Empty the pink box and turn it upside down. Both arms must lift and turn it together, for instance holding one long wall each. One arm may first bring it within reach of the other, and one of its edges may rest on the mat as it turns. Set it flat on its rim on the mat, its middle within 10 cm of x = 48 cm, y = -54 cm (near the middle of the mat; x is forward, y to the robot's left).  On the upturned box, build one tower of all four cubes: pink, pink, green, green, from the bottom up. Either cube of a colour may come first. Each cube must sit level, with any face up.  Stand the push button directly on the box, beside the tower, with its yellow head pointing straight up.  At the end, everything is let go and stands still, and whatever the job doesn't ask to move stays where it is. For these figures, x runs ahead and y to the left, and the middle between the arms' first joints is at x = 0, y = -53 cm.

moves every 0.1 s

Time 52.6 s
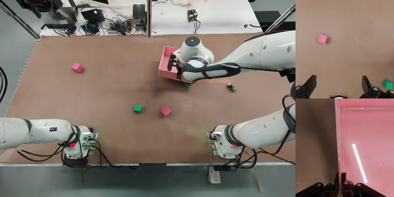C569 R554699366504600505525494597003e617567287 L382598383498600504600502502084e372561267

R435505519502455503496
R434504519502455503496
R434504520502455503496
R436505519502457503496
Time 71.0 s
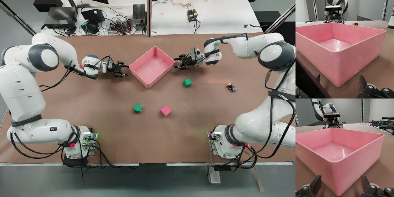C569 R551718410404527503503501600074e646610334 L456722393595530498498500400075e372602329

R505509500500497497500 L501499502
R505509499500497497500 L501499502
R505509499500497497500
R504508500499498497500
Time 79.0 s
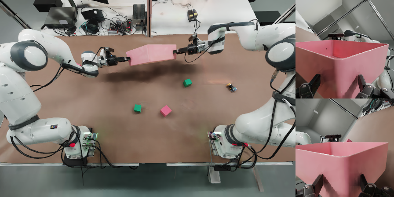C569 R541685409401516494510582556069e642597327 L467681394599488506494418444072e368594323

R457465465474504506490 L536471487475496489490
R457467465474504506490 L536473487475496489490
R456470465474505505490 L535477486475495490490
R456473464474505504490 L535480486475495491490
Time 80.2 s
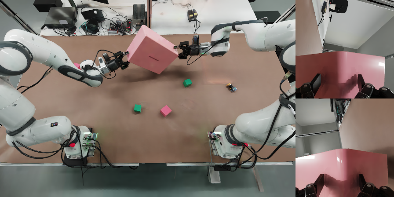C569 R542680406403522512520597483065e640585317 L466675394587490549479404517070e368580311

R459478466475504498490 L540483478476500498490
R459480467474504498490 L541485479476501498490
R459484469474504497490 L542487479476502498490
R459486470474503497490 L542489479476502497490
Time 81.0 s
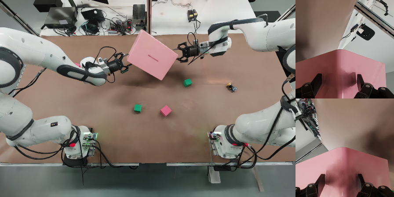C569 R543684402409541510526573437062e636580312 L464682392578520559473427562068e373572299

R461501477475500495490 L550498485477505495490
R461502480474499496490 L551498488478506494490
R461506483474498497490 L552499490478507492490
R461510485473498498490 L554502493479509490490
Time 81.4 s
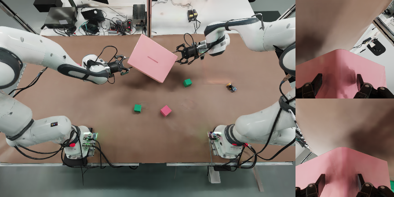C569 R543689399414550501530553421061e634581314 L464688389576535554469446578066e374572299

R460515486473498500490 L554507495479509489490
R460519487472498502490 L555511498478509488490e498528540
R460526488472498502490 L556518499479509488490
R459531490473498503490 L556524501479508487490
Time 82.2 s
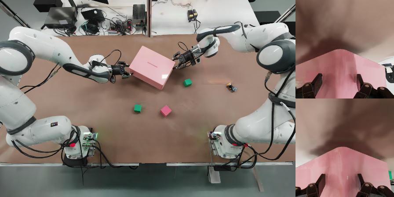C569 R544711397418553480532513406061e632597327 L464710387579550535468485593066e370584315

R458514493485499504490 L556509503491506488490
R458511493486499504490 L556506502492506488490
R458505492488499504490 L556500502494506489490
R458501493490499504490 L555496502495506489490
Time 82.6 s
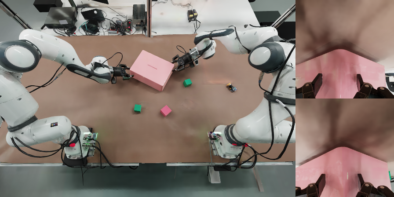C569 R544719397418552475531503405061e631604332 L464718387580552531467495594066e368590321

R458498493491499504490 L555492503496506489490
R458497492493499504490 L555491501498507490490
R458498491495498505490 L555492500500507490490
R458500490496498505490 L556492500501507490490
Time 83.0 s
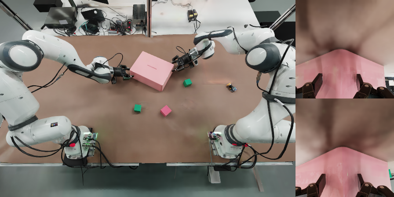C569 R544720397418551473531499405060e631606333 L464721387580553529466499594065e368593323

R458503490497499504490 L557492500501507490490
R459504490497499504490 L556493500501507490490e515520515
R459507490497499504490 L556496500501507490490e515522516
R460510490497499504490 L554499499501507490490
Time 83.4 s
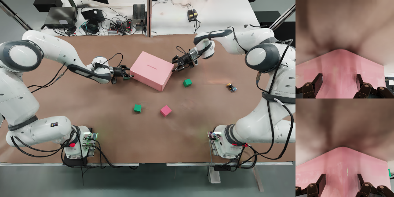C569 R544720397418550472531499405060e631607333 L464721387580553529466499594065e368593323

R460511490497499504490 L552500499501507491490
R460511490497499503490 L552500499501507491490
R461511490498499503490 L549500499501507491490
R461511490498499503490 L547500498501507492490
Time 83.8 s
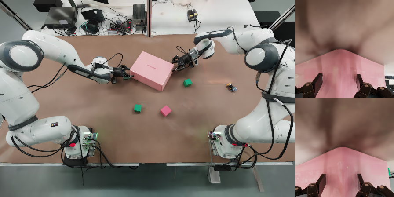C569 R544720397418549472532498405060e631607334 L464721387581552529466499594065e368593323

R462511490498499502490 L545500498501507492490
R462511490498500502490 L545500498501507492490
R462511490498500502490 L545500498501507492490
R462511490498500502490 L545500498501507492490
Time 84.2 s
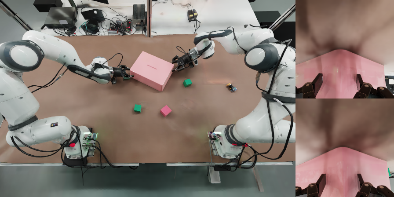C569 R544720397418549472532498405059e631607334 L464721387581551529466499594065e368593323

R462511490498500502490 L545500498501507492490
R462511490498500502490 L545500498501507493490
R462511490498500502490 L545500498501507493490
R462511490498500502490 L545500498501507493490
R462511490498500502490 L545500498501507493490
R473509493498500502514 L533500498501505495514
R484507496499500501500 L522500499500503496500
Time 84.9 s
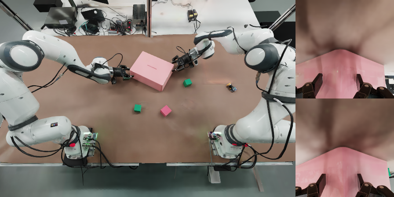C569 R544720397418549472532498405063e631608334 L464721387581551529467499594068e368593323

R495505499499500500509 L510500499500501498509
R508503503 L496500500499499501500
R517499507500501499504 L488498504
R519497506500501499509 L487495502500499500506
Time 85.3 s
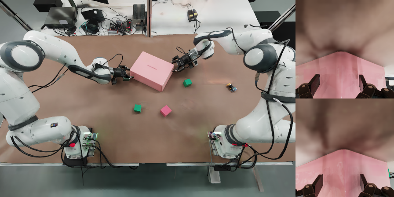C569 R544721397418549471532498405073e631608334 L464722387580552529466500594074e368593323

R524487505500500500515 L481485500500500499510
R530479505500500500507 L474476498501500499510
R534466499501496498507 L460466497501503499500
R536455494502493496500 L451457494501507499500
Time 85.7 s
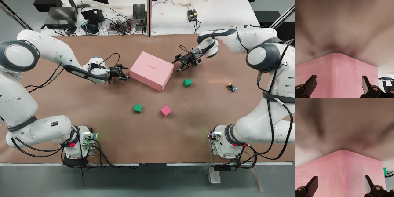C569 R551718399418549470534498406084e633606333 L456719388580553529465500594084e365589320

R526448478504485491500 L438459496501513498500
R515446465506478487500 L428464497501518499500
R501453449508472484500 L420475499501523500500e475483477
R491462438511468482500 L415485502500525501500
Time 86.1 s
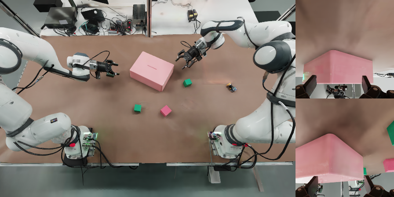C569 R556704391433559455555500417084e631597327 L434710389584552516482500598084e358582311

R486476429513465482500 L415492505500526504500
R486485424515464483500 L417495510500525506500
R488492422517464486500 L419496515501523510500
R491495422518463488500 L419498517501522512500
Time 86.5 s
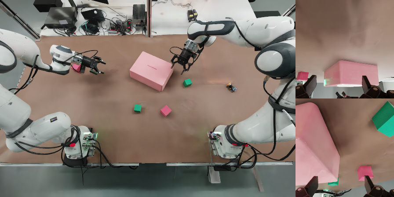C569 R549700373460573444579498439084e622588320 L410708389582557498503499600084e352582310

R493497424520463491500 L418501518502520517500
R494498425522463493500 L416504518503518520500
R494498426523463496500 L415507519504515524500
R495498426524462498500 L414507518505512528500
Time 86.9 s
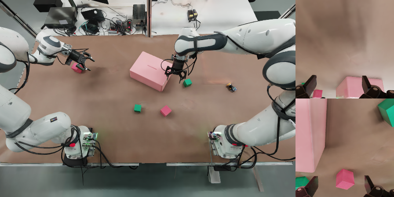C569 R543700352487585448596498474084e614579307 L384707394567573488520498598084e350583309

R496497427524462500500 L415507516506510532500
R497497428524462501500 L414505516508508535500
R498499430524462503500 L416502515509506538500
R498501432524462505500 L417499513510504539500
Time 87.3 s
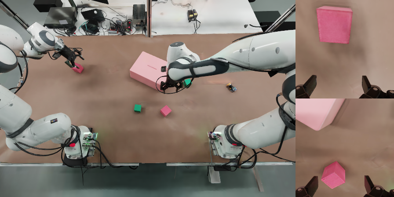C569 R536700327505595468598501517084e612570289 L354709401534594491527499596084e352581308

R499509436524462507500 L428504508509503536500
R500516440523462509500 L439511503508503531500
R503525450520466509500 L458518498505503522500
R506531459517470508500 L472523496503503515500
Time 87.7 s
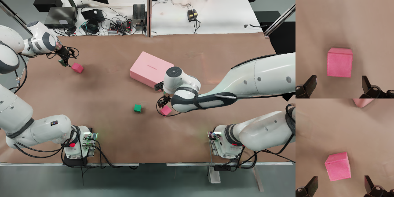C569 R531706308504599490585502552084e612566276 L338710404506600499528499596084e356579307

R508531476512479506500 L483519496501503509500
R508529487508486504500 L489514497500503506500
R507519497505493503500 L492510499499503504500
R503512500502497502500 L493508500499503503500
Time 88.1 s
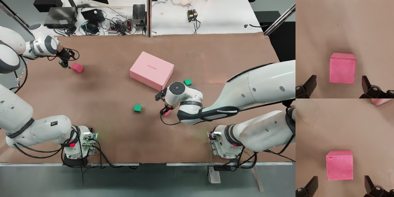C569 R533713303502600498576500565084e611566275 L336713403503600501528499596084e357579307

R501507500 L493507500499503503500
R501504501 L493507500499503503500
R501503502 L493507500499503503500
R501503502 L493507500499503503500
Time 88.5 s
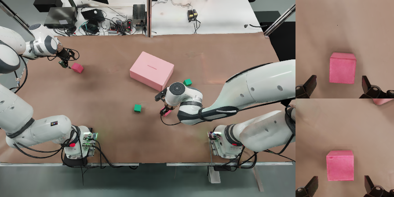C569 R533714302501600498575500566084e611566275 L336713403503600501528499596084e356579307

R502503502 L493507500499503503500
R503503501 L494507501499502503500
R503502500 L496507501
R502501500 L498506502
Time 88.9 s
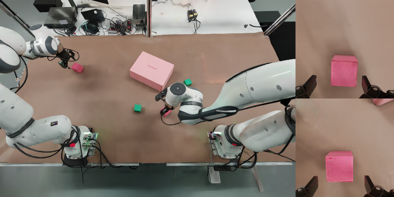C569 R533714303501600499575500566084e611566276 L334714402500600500530500595084e356579307

L499504502
L499502502
L499502502
L499502502
L499502502
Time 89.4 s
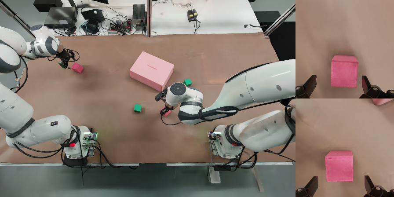C569 R533714303500600499575501566084e611566276 L334714402500600500530500595084e356579307

L499502502
L499502502
L499502502
L499501502
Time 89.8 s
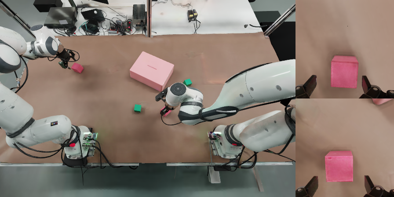C569 R533714303501600499576501565084e611566276 L334714402500600500530500595084e356579308

L500501502
L500500502
L500499503
L500499503
L500499502
L500499502
R497502500 L500500502
R495505501501501500500 L500500502
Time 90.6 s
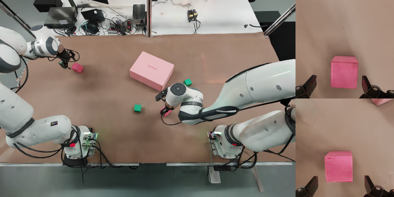C569 R533714303501600499576500565084e611566276 L334715402500600500530500595084e356579308

R491513502 L500500502
R489522502 L500499502
R488531500 L500499502
R487537499497501501500 L500499502
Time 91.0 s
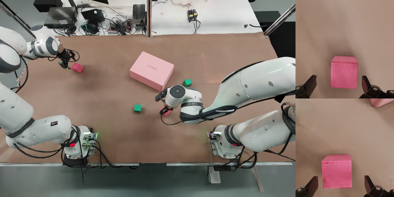C569 R533719304500600502576498565084e608568280 L334715402500600500530500595084e356579308

R487536498497501500500 L500499502
R488534498497501500500
R490527498
R491521499
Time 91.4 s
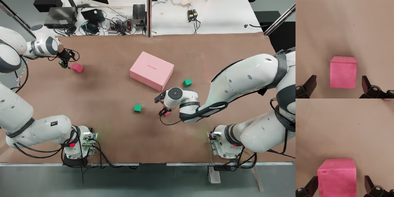C569 R532728304500600500577500564084e603572288 L334714403500600500530500595084e356580308

R492513500
R492507500
R493504501500500500460
R493503501500500500460
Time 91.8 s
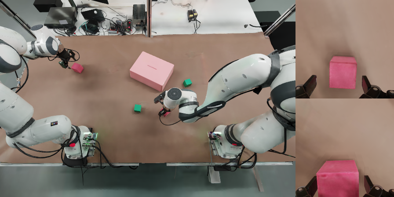C569 R531730304499600500577501564074e602574289 L334715403500600500530500595084e356580308

R494503501500500499460
R495503500500500499460
R495504500500500499460
R496504500500500499460
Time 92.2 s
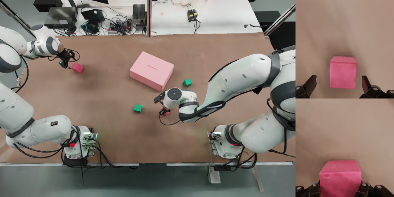C569 R531729304499600500576501564054e602574289 L334715403500600500530500595084e356580308

R496499500500500499460
R497494500
R496480504
R496466508500498499490
R492448522500496499490
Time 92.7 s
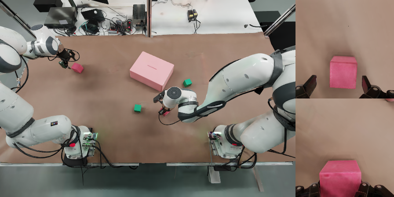C569 R529726305498600499576502565054e603572288 L334715403500600500530500595084e356580308

R491436536500493498490
R486430550501491498490
R482429558500490498490
R476438562499489499490
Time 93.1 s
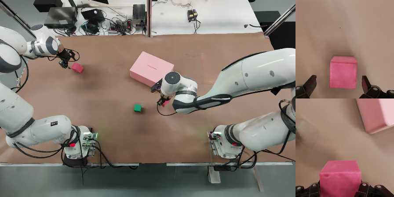C569 R525708321499600503571499571054e609568283 L334715403500600500530500595084e356580308

R472448564497488499490
R468462568496488499490
R464473571495488499490
R460484576494488499490
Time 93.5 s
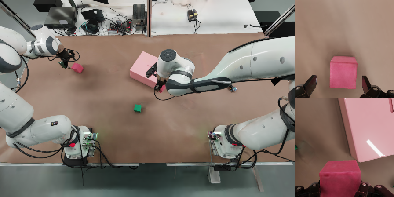C569 R518693342499600505563497578054e609570288 L334715403500600500530500595084e356580308

R458491581494487499490
R457495582494487499490
R457496582495487499490
R461502570495489499490
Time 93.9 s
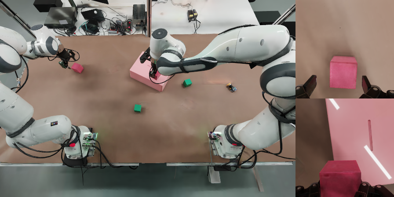C569 R509689367499600503554498584054e603580302 L334715403500600500530500595084e356580308

R465508558496490499490
R473519536496492499490
R479528520497494498490
R486529507497495498490
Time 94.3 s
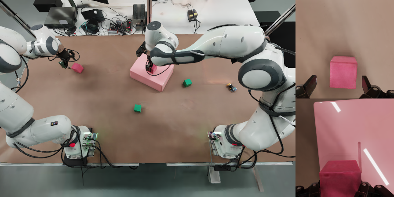C569 R503694379498600502550499587054e598591312 L334715403500600500530500595084e356580308

R491527500497496498490
R493516499498497499490
R493507500499497499490
R493502501499497500490
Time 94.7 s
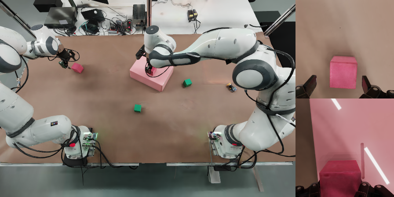C569 R503699379500600500549500587054e596594313 L334715403500600500530500595084e356580308

R493500501499497500490
R494501500499497500490
R494502499499497499490
R494502499499497499490
R494502499499497499490
R494502499499497499490
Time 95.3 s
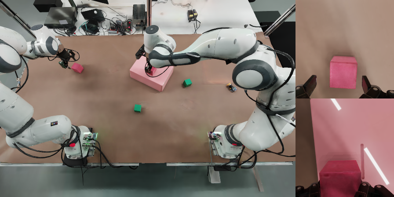C569 R502699379500600501549500587054e595594313 L334715403500600500530500595084e356580308

R495502500499497499490
R496502499
R497502499
hold
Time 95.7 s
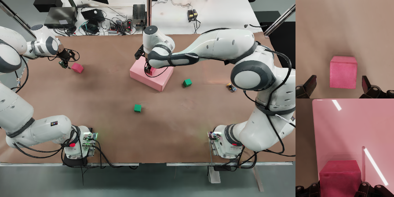C569 R501699379500600501548499588054e594595313 L334715403500600500530500595084e356580308

hold
hold
hold
hold
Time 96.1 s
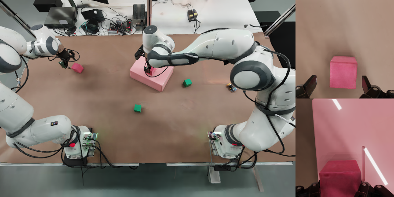C569 R501699379500600500547499588054e594595313 L334715403500600500530500595084e356580308

hold
hold
hold
hold
